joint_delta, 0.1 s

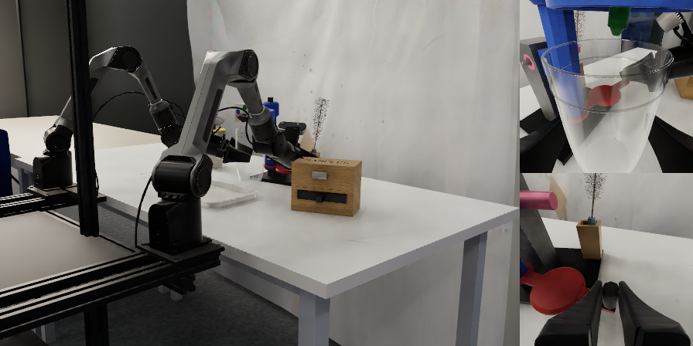R joints 15 127 -70 7 -30 -3, 537 -94 71, 87 28 -39, 30 -95 -2, 17. L joints -20 122 -53 34 -55 -15, 455 58 90, 69 -68 -25, -70 -71 -3, 85. Camera -523 -1103 349, 65 73 -20, 75 -66 0

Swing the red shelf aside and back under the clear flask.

R500501501501503498483 L481504485478515501460
